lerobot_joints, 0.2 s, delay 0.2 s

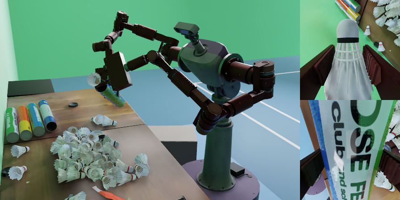R joints 65 41 -21 -99 117 54 -5, 623 -239 221, 25 49 -83, 76 -63 -14, 65. L joints -32 89 -33 -81 -45 63 90, 794 -55 377, 64 -63 -44, 5 61 -79, 39. Base. Camera 1463 1357 845, -53 -77 -34, -82 57 0
{"right_j1.pos": 65.5, "right_j2.pos": 41.2, "right_j3.pos": -20.7, "right_j4.pos": -99.5, "right_j5.pos": 116.8, "right_j6.pos": 54.4, "right_j7.pos": -4.7, "right_grip.pos": 71, "left_j1.pos": -31.6, "left_j2.pos": 89.4, "left_j3.pos": -32.6, "left_j4.pos": -81.3, "left_j5.pos": -45.1, "left_j6.pos": 62.9, "left_j7.pos": 89.6, "left_grip.pos": 42, "forward.pos": 0.0, "left.pos": 0.0, "turn_left.pos": 0.0}

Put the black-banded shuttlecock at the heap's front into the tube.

{"right_j1.pos": 65.4, "right_j2.pos": 40.9, "right_j3.pos": -20.7, "right_j4.pos": -99.2, "right_j5.pos": 116.8, "right_j6.pos": 54.4, "right_j7.pos": -4.9, "right_grip.pos": 64, "left_j1.pos": -26.2, "left_j2.pos": 92.4, "left_j3.pos": -30.2, "left_j4.pos": -84.9, "left_j5.pos": -37.4, "left_j6.pos": 61.0, "left_j7.pos": 86.5, "left_grip.pos": 39, "forward.pos": 0.0, "left.pos": 0.0, "turn_left.pos": 0.0}
